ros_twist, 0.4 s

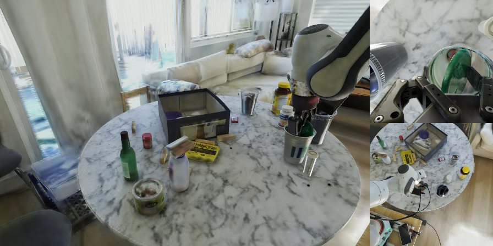R 407 -209 107, 0 -26 -97, -3 97 -26, 68. Camera 121 506 497, 70 -54 -46, -62 -79 -2

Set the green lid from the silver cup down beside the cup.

twist: {linear: {x: 0.000, y: -0.019, z: 0.017}, angular: {x: 0.00, y: 0.00, z: 0.01}}
gripper: {position: 0.049}
